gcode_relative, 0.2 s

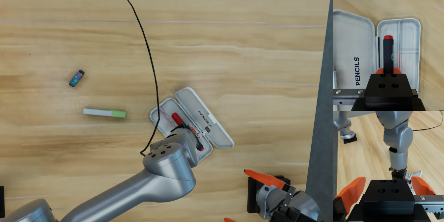R 123 -201 294, 27 71 -65, 92 -39 -4, 91. L 197 -150 47, -4 -29 -96, -60 77 -21, 18. Camera 341 -15 734, -12 -11 -99, 0 -99 11

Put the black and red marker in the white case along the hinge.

T2 G91 G1 X-1.3 Y-0.3 Z0.4 A0.0 B0.0 C0.0 S4.0
